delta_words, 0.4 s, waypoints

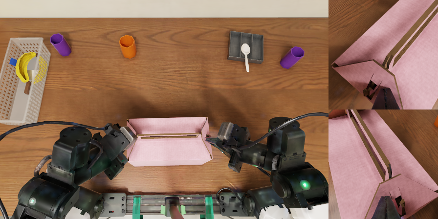R 129 584 112, -79 50 35, 40 -1 92, 0. L -94 585 104, 56 67 49, 66 0 -75, 0. Camera 788, 1 94 33, 100 -1 0

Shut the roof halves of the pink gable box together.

R right 1 down 1 away 1 tipaway 0 L right 0
